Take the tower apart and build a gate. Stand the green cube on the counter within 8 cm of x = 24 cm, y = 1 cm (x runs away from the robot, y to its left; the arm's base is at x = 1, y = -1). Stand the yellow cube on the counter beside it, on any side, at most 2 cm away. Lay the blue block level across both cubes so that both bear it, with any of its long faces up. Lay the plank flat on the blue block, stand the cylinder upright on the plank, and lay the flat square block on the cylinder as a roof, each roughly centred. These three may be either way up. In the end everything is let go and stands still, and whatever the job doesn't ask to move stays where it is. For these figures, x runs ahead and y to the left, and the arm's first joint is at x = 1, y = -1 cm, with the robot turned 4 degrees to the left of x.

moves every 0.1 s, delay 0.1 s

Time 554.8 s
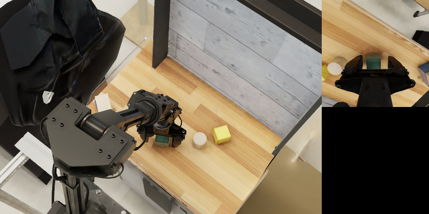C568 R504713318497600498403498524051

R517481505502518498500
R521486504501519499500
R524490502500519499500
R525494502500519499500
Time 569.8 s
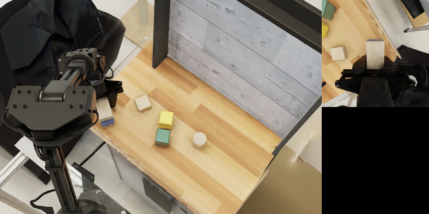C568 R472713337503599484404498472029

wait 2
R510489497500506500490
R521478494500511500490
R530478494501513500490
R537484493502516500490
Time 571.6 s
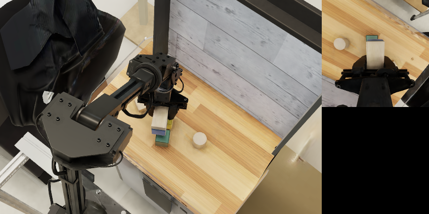C568 R504706327495599486402498518029

R502510499500501500490
R501511497499502501490
R501511496
R501511496
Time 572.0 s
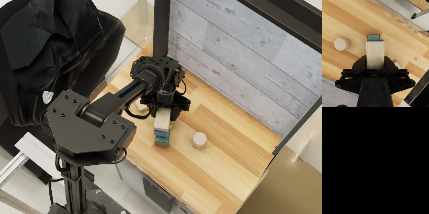C568 R505708328496599487402498519029

R500511497499502501490
R499509496
R499507496
R500505497
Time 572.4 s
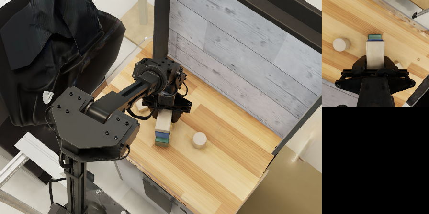C568 R506710328496599486402498519029

R500504498
R499505497
R499505497
R499503498
hold
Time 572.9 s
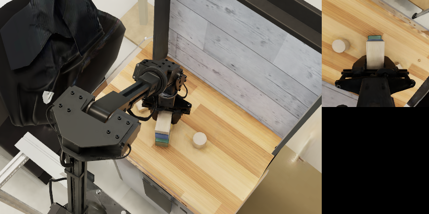C568 R506710327495599486402498519029

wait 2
R500500499500500500524
R500500500500500500524
R501484502501500499519
R502467504
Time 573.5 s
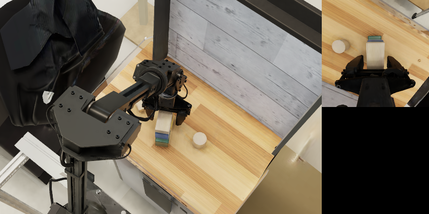C568 R506710327495599485402498520049

R504466503502498499500
R507469504505496498500
R513476497505495499500
R519480492505494499500
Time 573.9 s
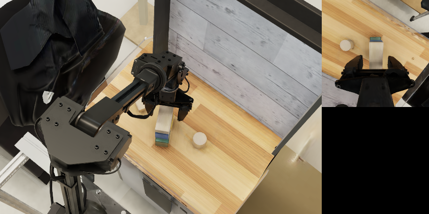C568 R507701326495599487401497515051

R526491487505493499500
R530500484505493499500
R526511485505494500500
R519518487504495500500
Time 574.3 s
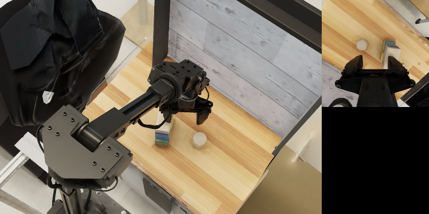C568 R518699322498600495400498502051

R513518489502496500500
R510516491501496501500
R506509495
R504508496501499500500
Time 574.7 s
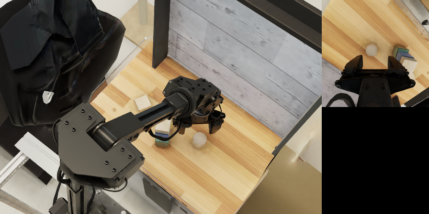C568 R522705319498600497400498497051

R503509498501498500500
R502509498501497501500
R501508498500497501500
R501507498500498500500
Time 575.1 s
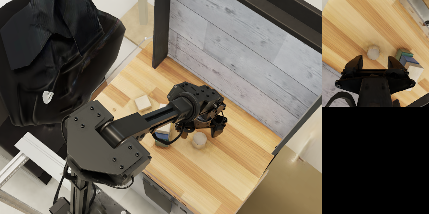C568 R523708318498600498400498494051

R501507498
R502506498501498500500
R502504499
R501502499
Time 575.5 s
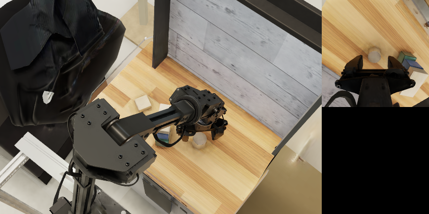C568 R524711318498600499400498493051

hold
hold
hold
R500507499
R500514499
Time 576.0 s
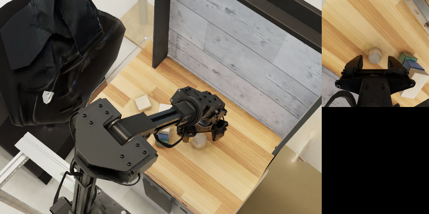C568 R524712318499600500400499492051

R500517498
R499517499
R500511499
R499507499
